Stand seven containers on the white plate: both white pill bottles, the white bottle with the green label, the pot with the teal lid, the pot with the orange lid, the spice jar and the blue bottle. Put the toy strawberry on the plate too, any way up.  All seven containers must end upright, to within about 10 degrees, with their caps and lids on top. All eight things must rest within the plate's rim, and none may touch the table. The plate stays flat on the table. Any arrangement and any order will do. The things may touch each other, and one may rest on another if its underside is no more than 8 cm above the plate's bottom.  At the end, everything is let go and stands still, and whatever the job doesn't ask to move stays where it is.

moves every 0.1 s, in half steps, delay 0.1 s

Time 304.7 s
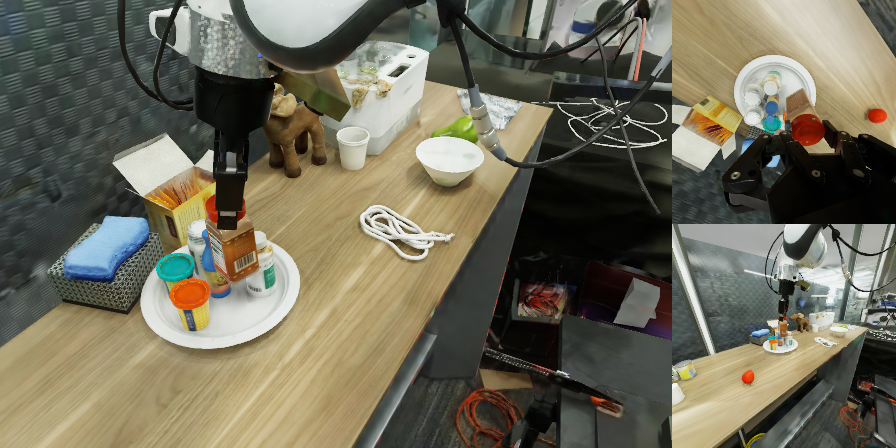C538 R469590366482598497515500401044e594504334

R500570500
R501574503
R500568506
R502550507
R500542506
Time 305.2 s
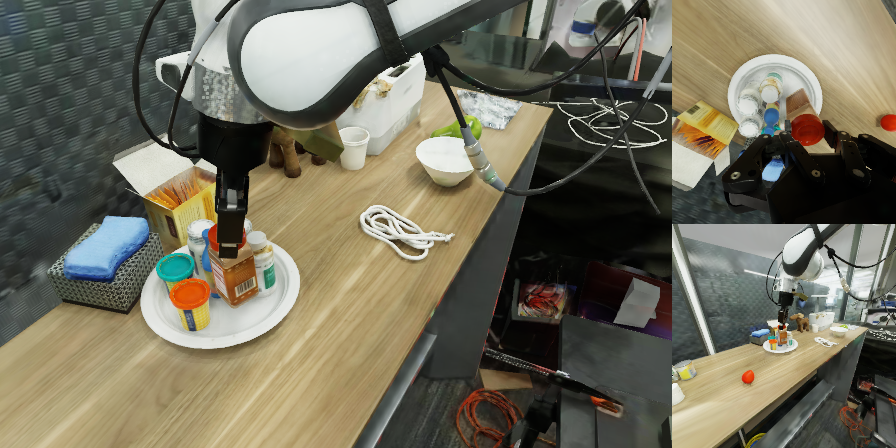C538 R468601367483598497514500401044e591505336

R500534506
R500530506
R502528507
R502526505
R502524505
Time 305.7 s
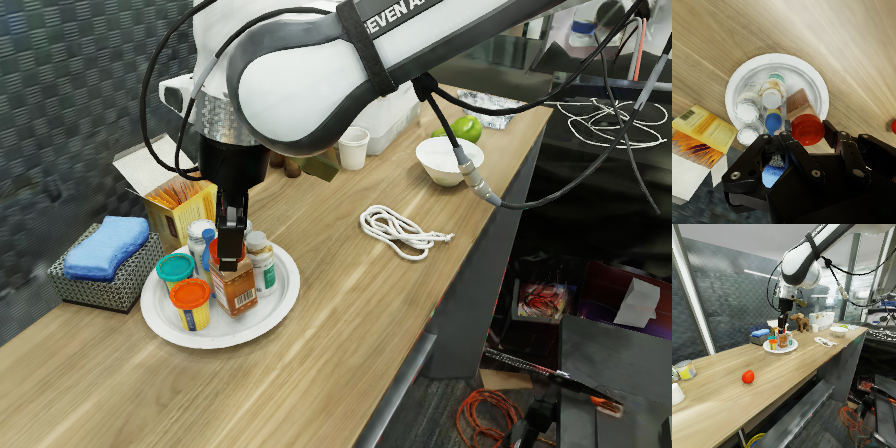C538 R467606368483598497514500401044e589507337

R505522504
R506522502
R506520502
R506514500
R506510500
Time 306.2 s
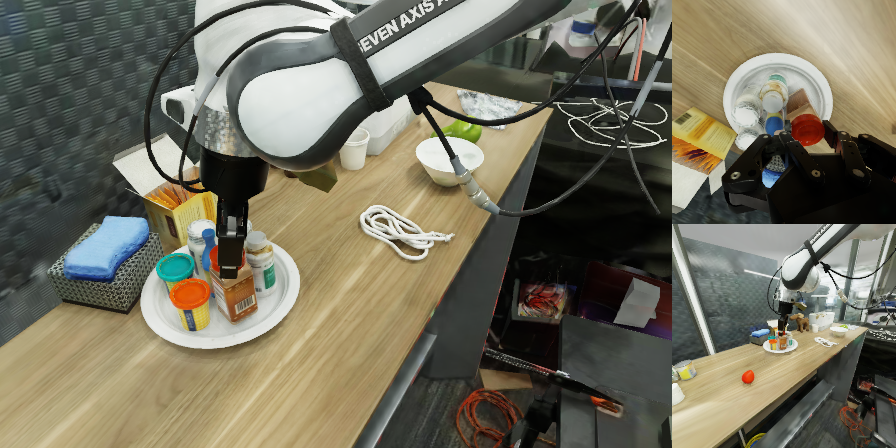C538 R467609368483598497513500401044e588508337

R506506500
R506504500
R506504500
R506504500
R506502500
R504500501
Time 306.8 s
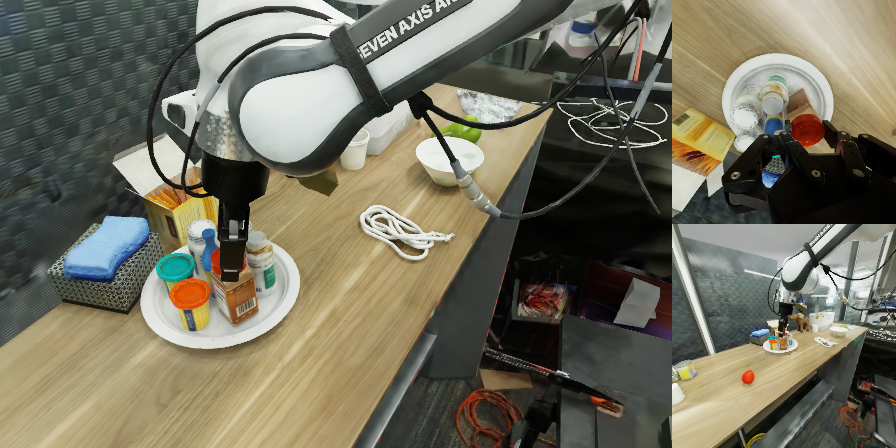C538 R467610368483598497515500401044e587508337

R504498501
R504498500
R504498500
R504498500
R504498500
hold
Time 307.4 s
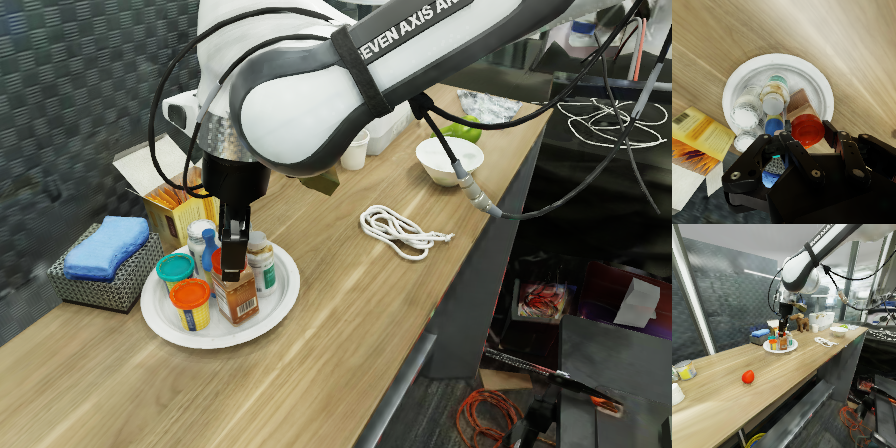C538 R468610368483598498515500401044e587508337

hold
hold
hold
hold
hold
R498500499500500500514
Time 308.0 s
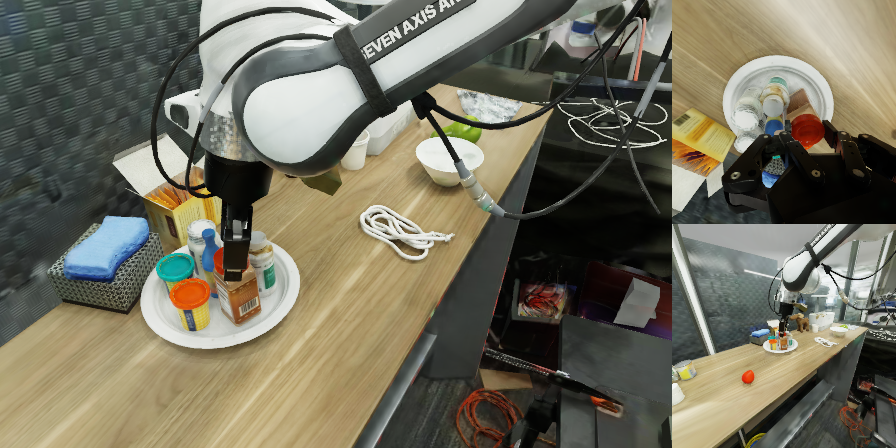C538 R468610368483598498515500401044e588508337

R498500499500500500514
R498500499500500500514
R498500499500500500509
hold
hold
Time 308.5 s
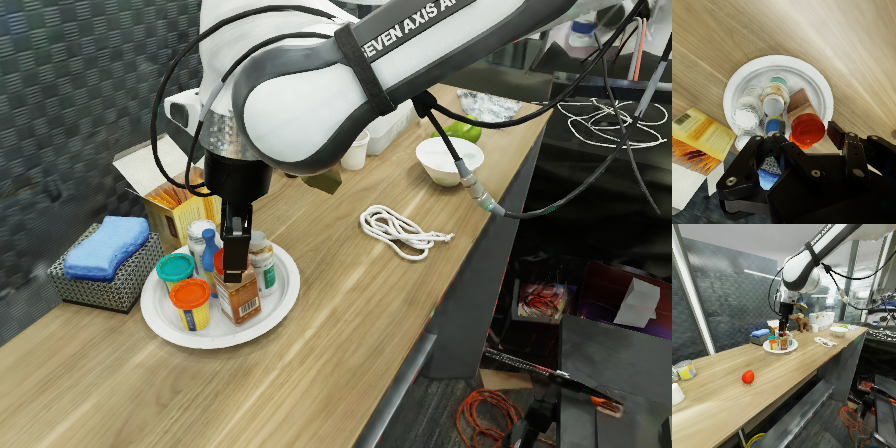C538 R468610368483598498515500401058e588507337

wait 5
R498480499
R498456499
R498420489
R498390476
R499406446
R497436422
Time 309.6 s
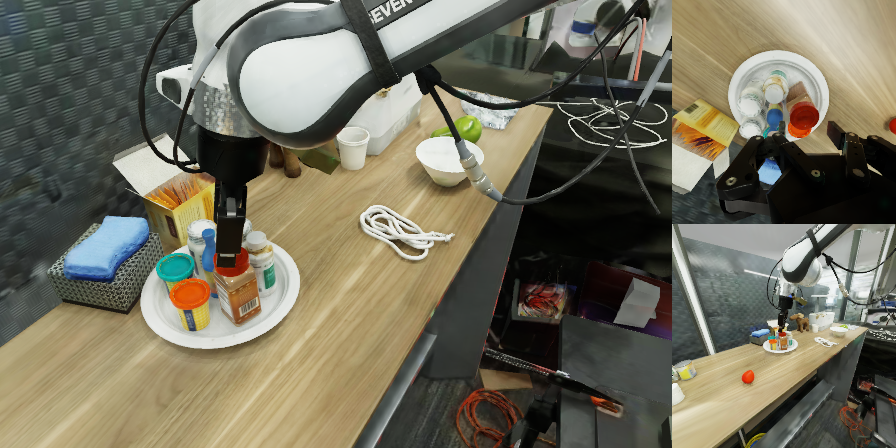C538 R467598366481598498517501401058e590506335

R495470409498502495500
R494502406498504495506
R495518409498504493506
R498526414500506494505
R495530415501506496500
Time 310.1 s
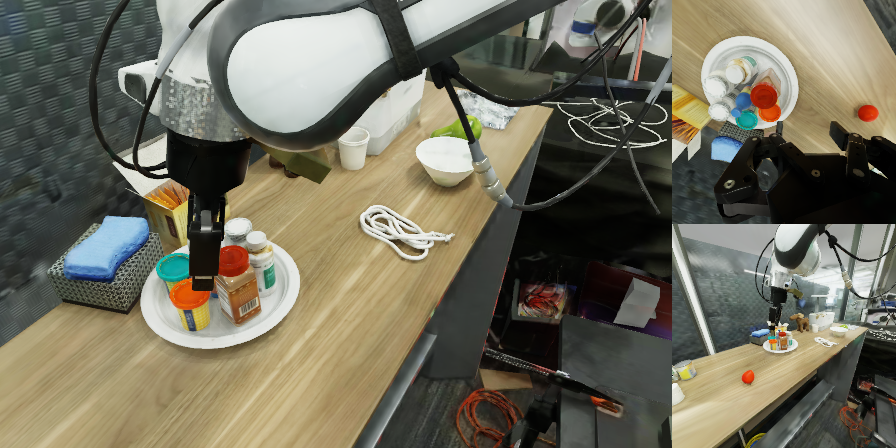C538 R465596348482598496518499402064e592505331

R491532416503506497500
R485534418503506499500
R483534419504506501507
R481534418504506501507
R481534418504504501506
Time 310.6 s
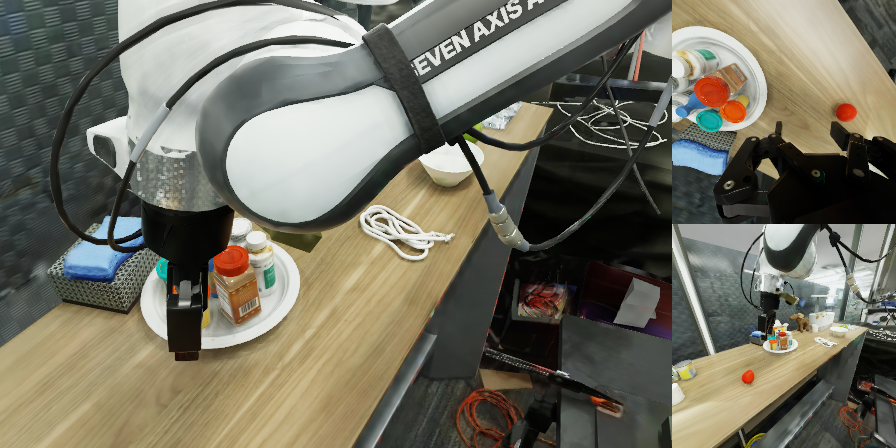C538 R463602331483598496517498402071e590505328

R480534416
R480534416
R479534418502506501500
R479534424502506501500
R477530434502506501500
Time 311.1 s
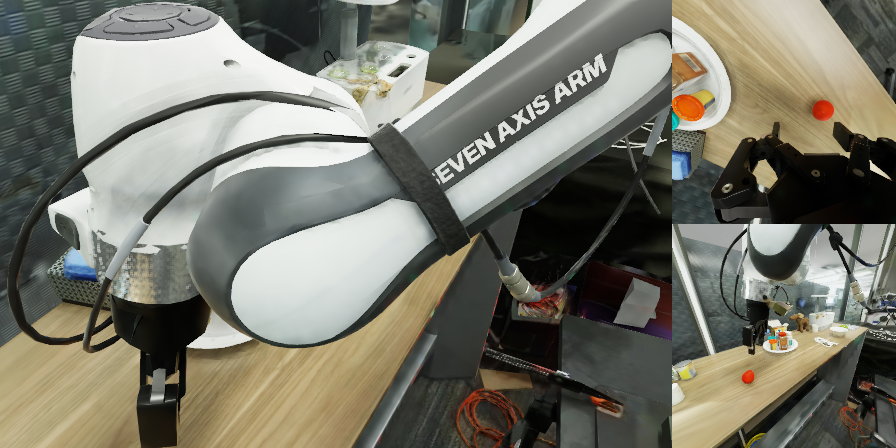C538 R462608313484599496518498402071e586507325

R477526447504506501500
R477522458504506501500
R478516468503506503500
R478518479
R479518488
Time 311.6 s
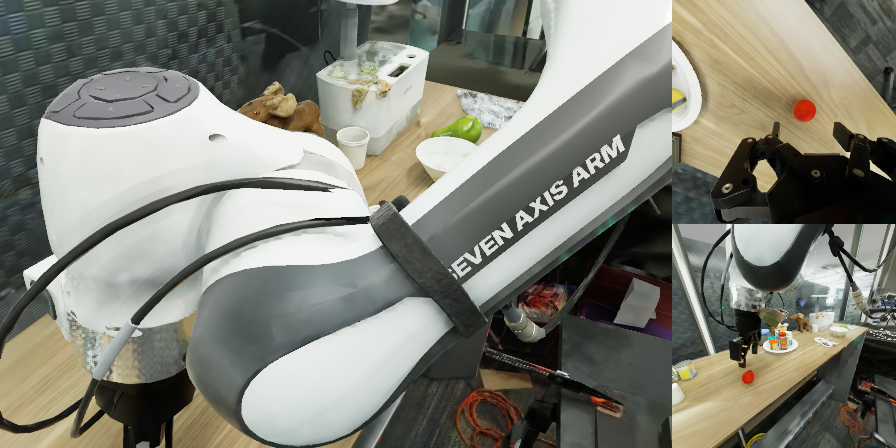C538 R461612304483599496517499401071e583508323

R481520493
R482522496
R483522494
R483522494
R486518493
